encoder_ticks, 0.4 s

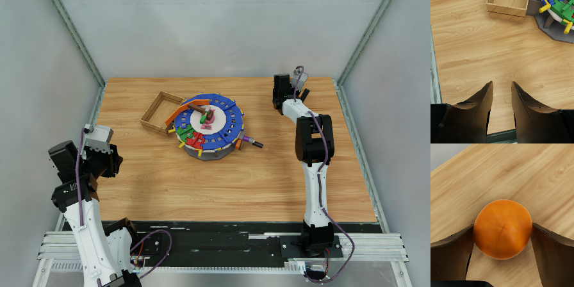R joints 6 140 108 -6 36 27, 622 -315 30, 69 -52 -51, -60 -80 0, 76. L joints 28 41 48 -46 32 25, 225 335 212, 83 -16 -54, -20 -98 -3, 26. Camera -142 -3 941, 50 2 -86, 2 -100 -2
2120,3645,3280,1979,2460,2353,76,2361,2509,2599,1522,2416,2333,26

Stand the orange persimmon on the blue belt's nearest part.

2120,3645,3279,1979,2460,2353,63,2355,2518,2617,1498,2432,2336,27
